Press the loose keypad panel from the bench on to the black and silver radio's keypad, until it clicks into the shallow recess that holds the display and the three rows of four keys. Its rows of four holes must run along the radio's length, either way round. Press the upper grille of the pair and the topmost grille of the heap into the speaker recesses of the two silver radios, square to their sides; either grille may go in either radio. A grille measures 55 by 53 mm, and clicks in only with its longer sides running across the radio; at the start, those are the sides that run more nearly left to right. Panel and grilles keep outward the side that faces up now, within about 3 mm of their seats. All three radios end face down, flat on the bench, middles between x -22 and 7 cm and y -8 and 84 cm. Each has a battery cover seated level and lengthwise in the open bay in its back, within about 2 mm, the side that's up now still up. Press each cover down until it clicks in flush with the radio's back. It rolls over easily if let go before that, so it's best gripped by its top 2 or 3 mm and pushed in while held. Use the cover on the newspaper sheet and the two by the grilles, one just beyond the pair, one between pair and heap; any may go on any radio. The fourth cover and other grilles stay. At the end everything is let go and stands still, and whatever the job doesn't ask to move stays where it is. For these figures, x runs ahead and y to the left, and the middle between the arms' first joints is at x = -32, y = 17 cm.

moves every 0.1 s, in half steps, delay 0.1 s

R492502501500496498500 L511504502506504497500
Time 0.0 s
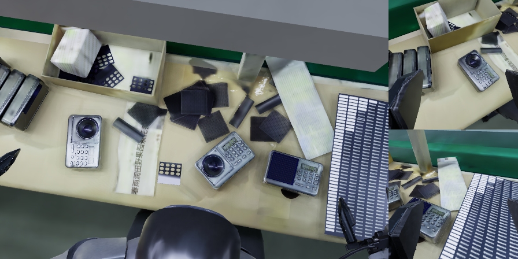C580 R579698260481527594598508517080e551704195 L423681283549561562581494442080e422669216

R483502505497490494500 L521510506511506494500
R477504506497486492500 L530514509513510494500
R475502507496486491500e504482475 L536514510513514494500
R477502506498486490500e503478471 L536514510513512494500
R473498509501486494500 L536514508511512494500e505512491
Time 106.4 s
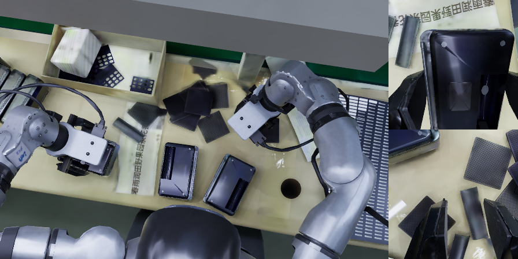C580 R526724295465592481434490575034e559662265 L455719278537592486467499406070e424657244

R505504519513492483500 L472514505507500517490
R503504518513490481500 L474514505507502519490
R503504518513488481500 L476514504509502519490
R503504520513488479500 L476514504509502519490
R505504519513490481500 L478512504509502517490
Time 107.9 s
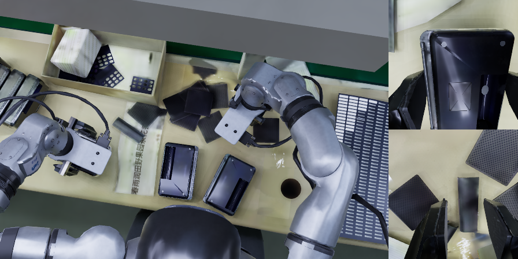C580 R527729299490599489420499561034e552660268 L449725280517598496460503408070e424657244

R505496517509498492500 L492516499501498506490
R503496516508496490500 L492516499501498506490
R505492515509498492500 L491512497499496504490
R504492513507500495500 L491510497
R504492511 L491506497
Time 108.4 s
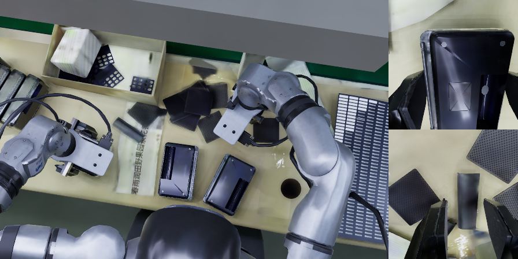C580 R527729300495600492419501558034e551660269 L449728280515599497459503409070e424657245

R504492513 L491506497
R504492511 L491504497
R504494509 L491504497
R501496506 L492504499
R501498504 L494502501
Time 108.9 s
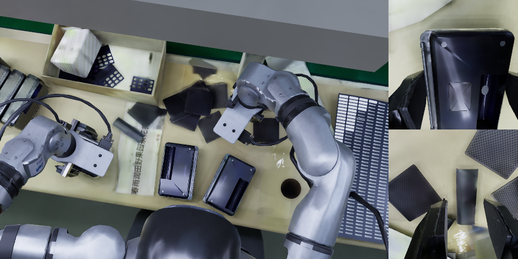C580 R527729301496600494419500559034e551659269 L449728279514599496459502409070e424657245

L496502501
hold
hold
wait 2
R499510504 L500502500
R499520508500502502500 L500504500
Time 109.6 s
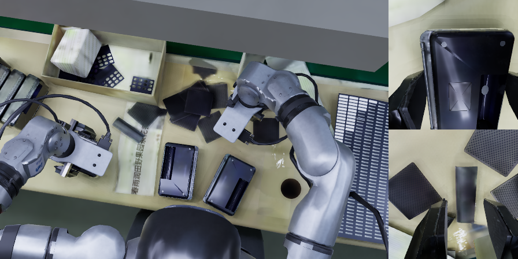C580 R527728301496600494419500559034e550660269 L448728279514599496460502408070e424657245

R499526506 L500504500500500500514
R501524504 L500502500500500500510
R500514502 L500488500500500500507
R502508500 L500476500
R504504499 L502466500
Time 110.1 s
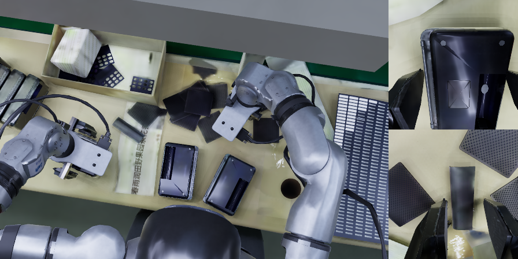C580 R527732303495600495420499559034e549663269 L447728280514599497461502408079e424657245

R502504498 L506464501
R502504498 L506464499
R501504496 L506468501
R502504498 L513470504500506498460
L520472509498510498460
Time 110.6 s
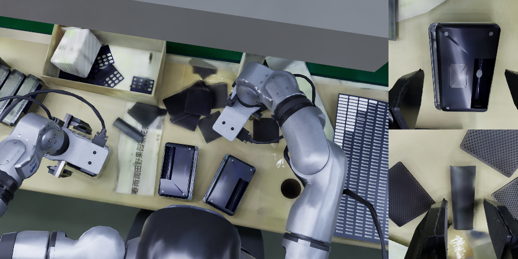C580 R527732303495600495420499560034e549663269 L447721280513599497461502408072e424656242

L524472512498512498468
L524474512498512498488
L520474511498510498500
L518476511498510498500
L516480511500508498500
